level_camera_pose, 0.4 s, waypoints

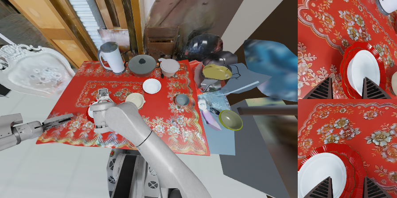R -295 508 221, -45 78 44, 89 33 33, 49. L -517 502 137, 41 70 59, 71 -65 28, 48. Base. Camera 632, -3 89 46, 100 3 0
R426627305455578544589533533049 L371625284541570559571435528048 B500500500

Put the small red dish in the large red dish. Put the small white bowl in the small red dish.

R430627301457577548590530531050 L371626284541570559571435528050 B500500499
